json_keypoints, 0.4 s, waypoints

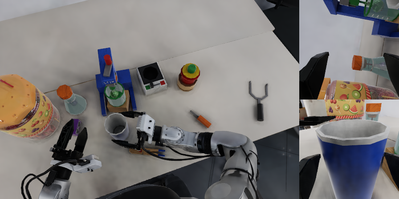R 282 11 71, 50 86 2, 86 -50 -4, 80. L 296 113 143, 84 -55 -2, -11 -12 -99, 68. Camera 90 -20 680, 37 -14 -92, -35 -94 0
{"right": {"points": [221.6, -92.3, 69.1, 238.5, 36.6, 73.2, 325.3, -13.8, 68.7]}, "left": {"points": [195.8, 178.8, 145.9, 291.3, 107.4, 99.9, 300.7, 118.2, 186.6]}}

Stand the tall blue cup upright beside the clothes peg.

{"right": {"points": [214.6, -104.9, 72.4, 231.1, 24.2, 75.6, 318.3, -26.2, 71.9]}, "left": {"points": [197.6, 167.8, 130.2, 303.6, 106.4, 93.8, 311.9, 134.2, 176.5]}}
